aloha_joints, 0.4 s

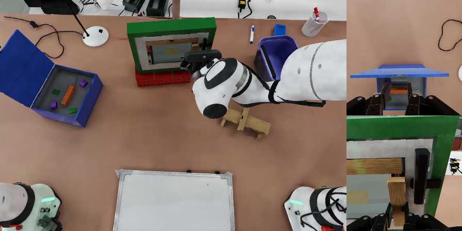R joints 41 22 6 -118 -115 140 139, 559 -81 205, 90 10 -42, 11 -99 0, 24. L joints -8 -14 16 -120 4 107 -69, 483 618 372, 1 -1 -100, 97 -24 1, 34. Camera 0 2 927, 38 0 -93, 1 -100 1
[-0.138, -0.245, 0.277, -2.101, 0.066, 1.875, -1.210, 0.38, 0.720, 0.384, 0.099, -2.057, -2.003, 2.445, 2.426, 0.26]

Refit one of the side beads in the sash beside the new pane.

[-0.139, -0.233, 0.276, -2.109, 0.066, 1.887, -1.214, 0.56, 0.728, 0.382, 0.102, -2.065, -2.006, 2.426, 2.433, 0.42]
